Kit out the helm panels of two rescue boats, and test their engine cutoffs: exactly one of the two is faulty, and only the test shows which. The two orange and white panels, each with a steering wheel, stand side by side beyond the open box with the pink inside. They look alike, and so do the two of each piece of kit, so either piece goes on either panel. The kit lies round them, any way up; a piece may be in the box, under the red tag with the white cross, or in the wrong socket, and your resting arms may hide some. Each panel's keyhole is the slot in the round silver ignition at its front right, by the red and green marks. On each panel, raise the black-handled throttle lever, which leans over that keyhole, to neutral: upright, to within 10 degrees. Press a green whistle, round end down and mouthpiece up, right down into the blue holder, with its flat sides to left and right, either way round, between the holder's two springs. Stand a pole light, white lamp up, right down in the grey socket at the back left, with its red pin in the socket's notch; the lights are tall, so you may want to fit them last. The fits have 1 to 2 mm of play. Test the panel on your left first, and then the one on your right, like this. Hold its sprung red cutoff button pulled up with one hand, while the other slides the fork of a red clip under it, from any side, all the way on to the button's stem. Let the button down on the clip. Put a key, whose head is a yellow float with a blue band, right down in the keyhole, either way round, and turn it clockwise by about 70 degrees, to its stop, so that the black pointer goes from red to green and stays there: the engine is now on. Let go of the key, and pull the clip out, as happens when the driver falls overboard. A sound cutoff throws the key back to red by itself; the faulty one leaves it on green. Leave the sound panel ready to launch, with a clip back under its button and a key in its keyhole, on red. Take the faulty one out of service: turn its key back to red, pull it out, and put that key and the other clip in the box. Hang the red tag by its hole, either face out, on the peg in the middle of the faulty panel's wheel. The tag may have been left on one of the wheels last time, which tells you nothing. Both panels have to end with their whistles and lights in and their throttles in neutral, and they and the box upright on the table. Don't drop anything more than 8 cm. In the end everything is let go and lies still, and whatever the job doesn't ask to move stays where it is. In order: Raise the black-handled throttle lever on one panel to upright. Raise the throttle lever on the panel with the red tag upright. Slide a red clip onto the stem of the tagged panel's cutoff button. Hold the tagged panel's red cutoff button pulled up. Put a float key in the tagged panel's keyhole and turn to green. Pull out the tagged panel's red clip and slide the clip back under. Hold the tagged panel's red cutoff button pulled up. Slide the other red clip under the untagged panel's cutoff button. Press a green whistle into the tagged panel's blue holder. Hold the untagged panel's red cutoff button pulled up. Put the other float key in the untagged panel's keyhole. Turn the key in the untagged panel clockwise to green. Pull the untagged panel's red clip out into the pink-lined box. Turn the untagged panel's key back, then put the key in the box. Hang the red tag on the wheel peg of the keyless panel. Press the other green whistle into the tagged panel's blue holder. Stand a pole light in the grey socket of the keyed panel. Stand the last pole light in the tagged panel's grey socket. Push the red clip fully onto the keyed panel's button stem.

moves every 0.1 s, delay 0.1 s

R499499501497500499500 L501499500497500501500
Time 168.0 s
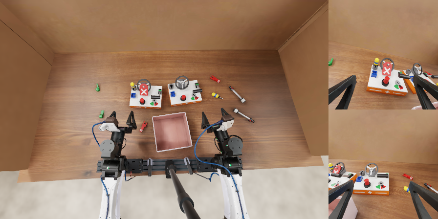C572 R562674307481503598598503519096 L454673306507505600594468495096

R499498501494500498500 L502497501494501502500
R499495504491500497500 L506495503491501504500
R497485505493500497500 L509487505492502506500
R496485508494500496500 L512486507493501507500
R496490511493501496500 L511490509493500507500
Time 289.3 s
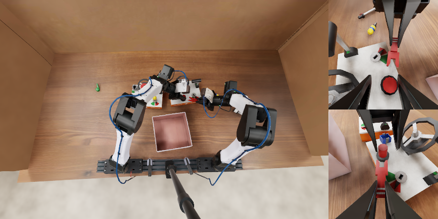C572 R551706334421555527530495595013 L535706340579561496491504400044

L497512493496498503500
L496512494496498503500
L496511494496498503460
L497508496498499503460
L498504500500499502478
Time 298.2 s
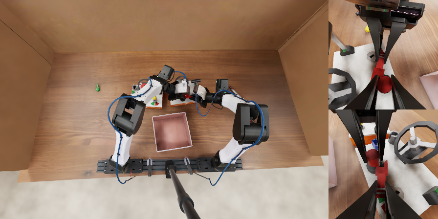C572 R543708340423555531532492594013 L534705338577564495493500400023

R491503488497497502490
R492502489498497502490
R492502490498497502490
R492502489498497502490
R492502489498497502490
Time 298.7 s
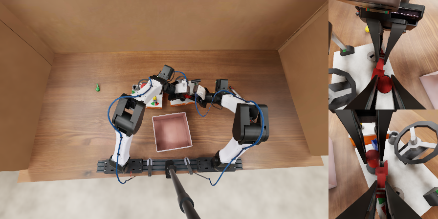C572 R543708340423555531532492594013 L534705338577564495493500400023

R493502490498497502490
R493501490498497502490
R493501490498497502490
R493501490498497501490
R493501490498497501490
R493501490498497502490
R504498498500499501490
R513495505502501500490
R515493507503502500490
R519495505503502500490
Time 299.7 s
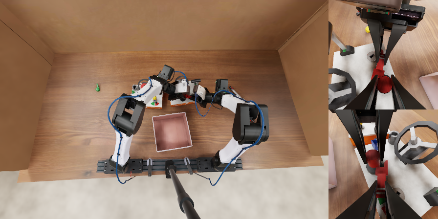C572 R543708340423555531532492594013 L534705338577564495494499400023

R522496502
R524497500502501499490
R523498499
R519496504505500498490
R522495508506502497490
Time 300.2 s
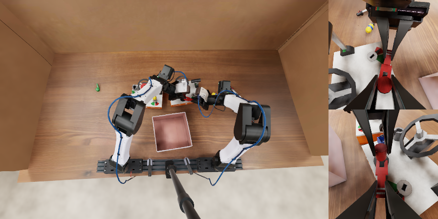C572 R545709335420554526529497596013 L534704338577563495494499400023

R525494509505504497490
R526494510506504496490
R526491511506504496490
R527489510506504496490
R525488513507504495490
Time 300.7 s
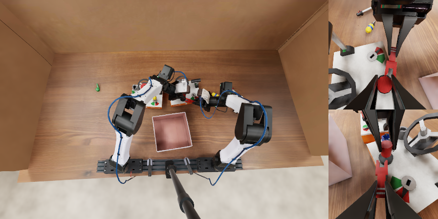C572 R547709333419554524529500596013 L534705338577563495494499400023

R523488517508504495490
R520488518509504495490
R520489519509504495490
R520489519508505495490
R520489519508505495490
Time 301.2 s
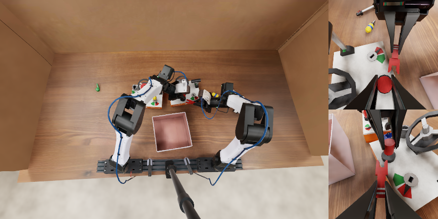C572 R548709332419554524528501596013 L534705338577564495493500400023

R517490517507504495490
R512494512505502496490
R507500506502501497490
R503502502
R501502501
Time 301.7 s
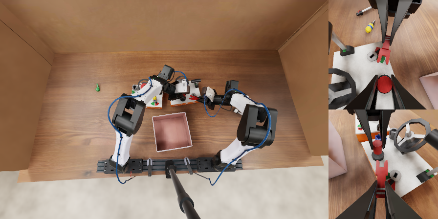C572 R553705336422554530532493595013 L534705338577564495493500400023

hold
hold
hold
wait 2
R495501498
R490501497499498501490
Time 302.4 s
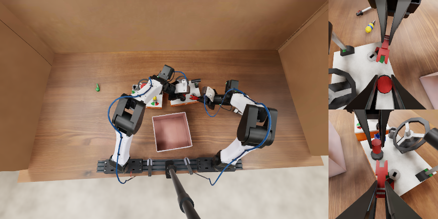C572 R553706336422555530532493595013 L534705338577564495493500400023

R487502495498497501490
R485503494497497501490
R484503493496497502490
R485503493496498502490
R487505494496499502490
